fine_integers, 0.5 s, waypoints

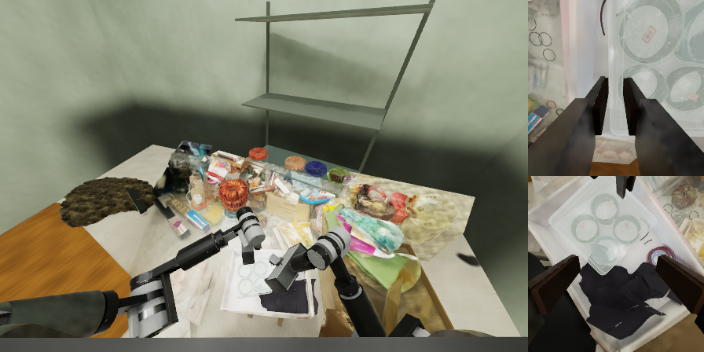R 417 -33 483, 26 33 -91, 78 -62 0, 70. L 515 68 400, 0 1 -100, -99 -12 0, 13. Base. Camera 130 0 1172, 77 0 -63, 0 -100 0
41658,-3338,48251,-26092,-12619,-5803,7033,51453,6782,39967,-23408,20833,57,1284,0,0,0

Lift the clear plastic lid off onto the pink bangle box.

41642,-3340,48234,-26078,-12640,-5806,6880,54374,24060,40499,-23433,20844,-12,0,0,0,-1
